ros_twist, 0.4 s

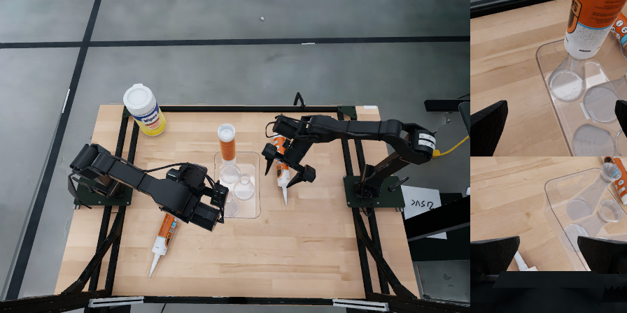R 4 -130 144, -54 44 -72, 47 86 18, 79. L -18 105 210, 65 -27 -71, -35 -94 4, 79. Camera -290 1 1029, 39 1 -92, 0 -100 -1

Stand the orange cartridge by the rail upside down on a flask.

right_twist: {linear: {x: 0.078, y: -0.028, z: -0.038}, angular: {x: -0.15, y: -0.20, z: 0.26}}
right_gripper: {position: 0.080}
left_twist: {linear: {x: -0.055, y: 0.077, z: -0.075}, angular: {x: 0.17, y: 0.47, z: 0.03}}
left_gripper: {position: 0.080}
